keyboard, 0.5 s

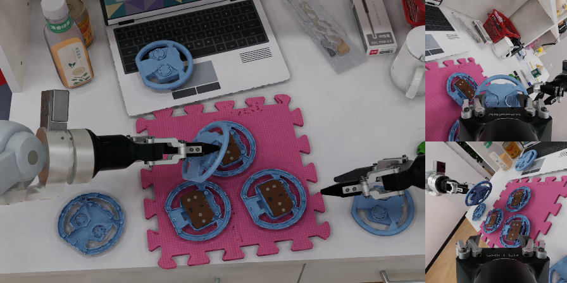R 178 889 423, -88 47 8, 42 69 59, 74. L -15 871 478, 87 41 29, 50 -74 -45, 63. Camera 1007, 0 87 49, 100 0 0

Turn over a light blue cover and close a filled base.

R> d47 f21 w5 i12 q10 l14 L> a8 f20 w12 i8 e10 j15 x11
